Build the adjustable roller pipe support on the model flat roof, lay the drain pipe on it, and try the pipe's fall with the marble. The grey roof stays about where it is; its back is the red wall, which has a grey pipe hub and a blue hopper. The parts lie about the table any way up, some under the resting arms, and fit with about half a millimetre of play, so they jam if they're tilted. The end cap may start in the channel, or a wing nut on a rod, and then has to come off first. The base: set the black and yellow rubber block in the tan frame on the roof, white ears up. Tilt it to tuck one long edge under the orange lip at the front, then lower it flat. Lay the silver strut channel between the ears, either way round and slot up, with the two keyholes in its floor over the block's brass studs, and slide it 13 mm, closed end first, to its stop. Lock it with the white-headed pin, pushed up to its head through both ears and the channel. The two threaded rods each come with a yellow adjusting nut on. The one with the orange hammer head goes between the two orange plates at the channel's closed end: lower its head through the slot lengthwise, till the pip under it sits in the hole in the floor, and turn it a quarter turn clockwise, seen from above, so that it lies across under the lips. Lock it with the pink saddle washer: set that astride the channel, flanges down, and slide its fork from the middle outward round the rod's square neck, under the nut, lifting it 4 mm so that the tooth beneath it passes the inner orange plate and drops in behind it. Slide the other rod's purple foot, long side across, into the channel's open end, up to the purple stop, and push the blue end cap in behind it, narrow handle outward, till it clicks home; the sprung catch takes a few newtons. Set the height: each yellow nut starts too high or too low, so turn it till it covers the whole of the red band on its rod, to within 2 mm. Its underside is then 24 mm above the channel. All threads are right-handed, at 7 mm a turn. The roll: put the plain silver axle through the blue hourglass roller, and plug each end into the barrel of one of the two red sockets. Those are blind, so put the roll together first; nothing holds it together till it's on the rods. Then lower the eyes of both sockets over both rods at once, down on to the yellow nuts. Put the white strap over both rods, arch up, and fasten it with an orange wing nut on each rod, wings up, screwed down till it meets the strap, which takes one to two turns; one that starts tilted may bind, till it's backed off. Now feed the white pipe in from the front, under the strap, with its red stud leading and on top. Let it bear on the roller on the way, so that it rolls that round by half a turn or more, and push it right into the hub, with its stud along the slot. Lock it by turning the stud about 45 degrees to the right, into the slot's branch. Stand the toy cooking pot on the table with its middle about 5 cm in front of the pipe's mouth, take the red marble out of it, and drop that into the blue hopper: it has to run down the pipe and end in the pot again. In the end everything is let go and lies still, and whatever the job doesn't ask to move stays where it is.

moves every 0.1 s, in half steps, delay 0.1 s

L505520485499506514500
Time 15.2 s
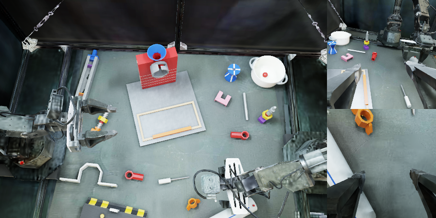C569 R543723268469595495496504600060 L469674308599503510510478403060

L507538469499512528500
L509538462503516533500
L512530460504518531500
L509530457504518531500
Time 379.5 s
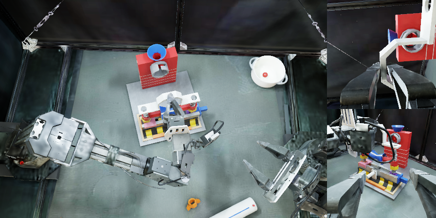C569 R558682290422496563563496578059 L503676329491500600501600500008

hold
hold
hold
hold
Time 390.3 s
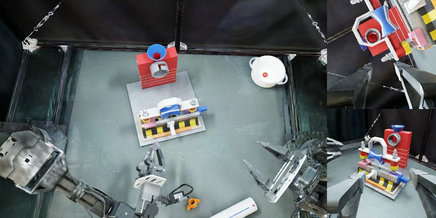C569 R558682290422496563563496578059 L491695296521523595457590487030

L452512447482530530500
L452514447482530530500
L450516448482530530506
L449516449483532529506
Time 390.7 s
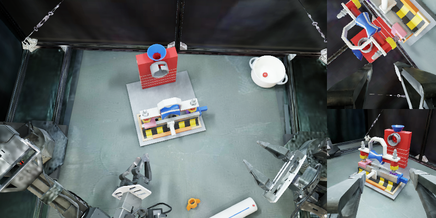C569 R558682290422496563563496578059 L483698288531538587439578488032

L447518451483532529505
L447520451482532530500
L446520449482532530500
L444522451482532530500
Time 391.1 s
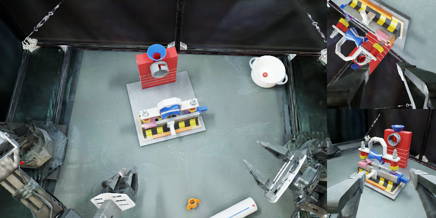C569 R558682290422496563563496578059 L474701280538552576424564494036

L443522452483532532500
L441524453483530532500
L441524453483532532506
L440524452482532530506
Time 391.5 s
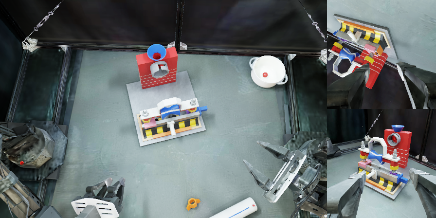C569 R558682290422496563563496578059 L466704273540565565414551503038

L437526454482532530506
L437526454482532530500
L437526454483534529500
L436528453482534530500
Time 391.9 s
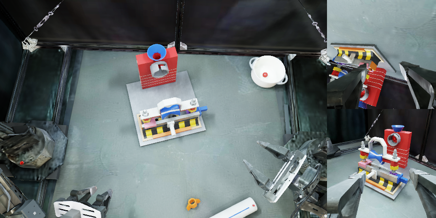C569 R558682290422496563563496578059 L455708265538579548407534517044

L434528451482534530500
L433528453482532530500
L433526453483534529500
L431526454483534529500
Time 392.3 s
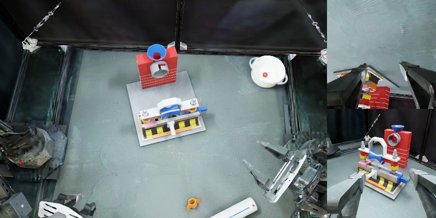C569 R558682290422496563563496578059 L445712258531589532408520533044

L430528453482534530500
L427530453482534530500
L424528452482534530500
L426526457483532529500
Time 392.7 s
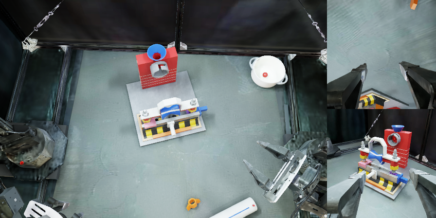C569 R558682290422496563563496578059 L434716250521596518414509551044

L445520469489522521500
L455516471489518518500
L456516472489518518500
L455514474489518515500
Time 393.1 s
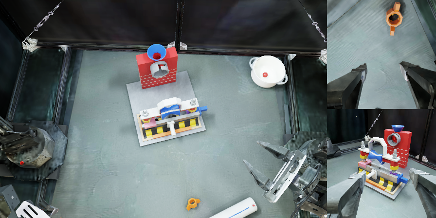C569 R558682290422496563563496578059 L426719246512599509421504561044

L460512477491516514500
L470510482492512510500
L474510486495510510500
L477508486494508508500
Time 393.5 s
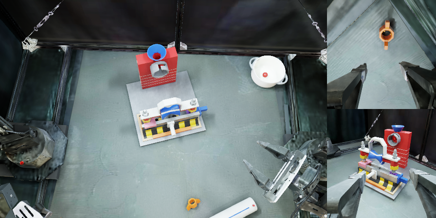C569 R558682290422496563563496578059 L421720243507600505425502566044

L475510487495508510500
L477510486495508510500
L475510487495508510500
L475510487497508508500
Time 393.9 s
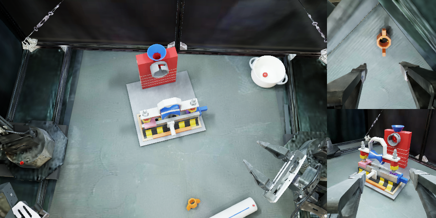C569 R558682290422496563563496578059 L419721242503600502427501569044

L481508491497506506500
L486506491498504504500
L490506492
L490506495
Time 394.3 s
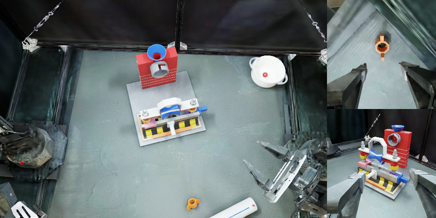C569 R558682290422496563563496578059 L418721241502600501428501570044

L490504492
L492506494
L493506495
L496504498
L497504500
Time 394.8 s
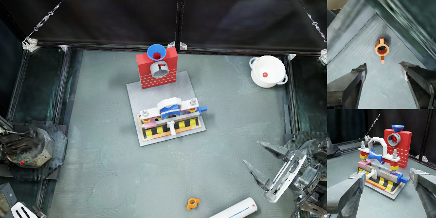C569 R558682290422496563563496578059 L417722241501600500429500570044

hold
hold
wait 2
L503518500
L504536496
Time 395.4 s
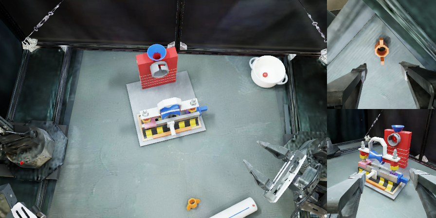C569 R558682290422496563563496578059 L417723240501600501429500571044

L504530499
L504530502
L503530503
L501530504
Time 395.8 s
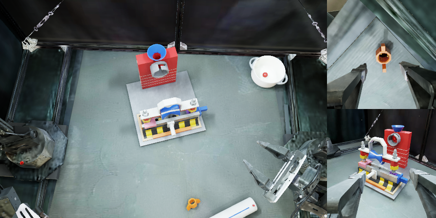C569 R558682290422496563563496578059 L417728240501600500430500571044

L503520503
L501516504
L501516504
L501516504
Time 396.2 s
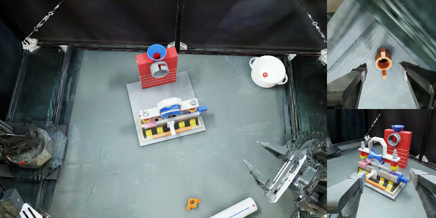C569 R558682290422496563563496578059 L416732240500600500430500571044

L501518504503498500500
L503514503
L503512503
L504510502
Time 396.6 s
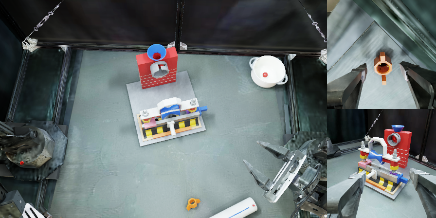C569 R558682290422496563563496578059 L416735240500600501430499571044

L503508503
L504504504
L504502504
L503500503
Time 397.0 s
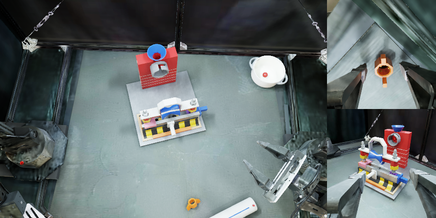C569 R558682290422496563563496578059 L416736240500600501430499571044

L501500504
L503500503
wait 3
L501500501499500499460
L501500501499500499460
